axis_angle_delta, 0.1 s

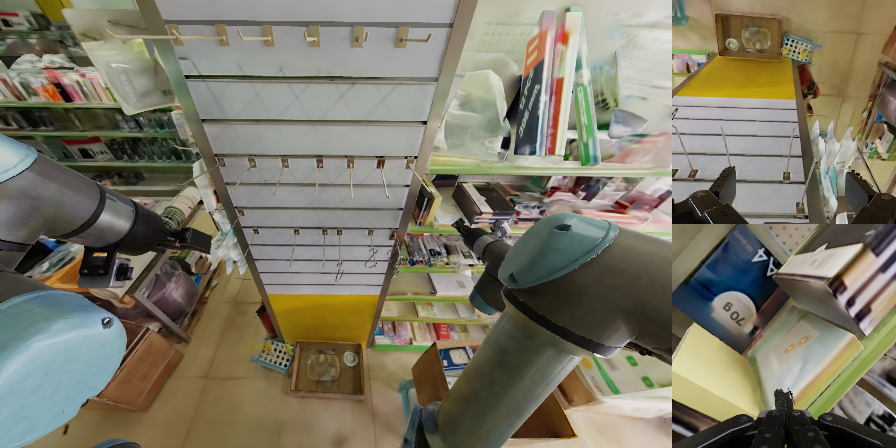R 688 -429 65, 93 1 -36, -26 -67 -69, 0. L 378 337 269, 48 1 -88, -2 100 0, 88. Camera 75 27 615, 74 0 -67, 0 -100 1

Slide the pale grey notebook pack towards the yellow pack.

right position: 0.0 -1.9 -0.1; rotation: -0.91 0.14 0.39 30.6
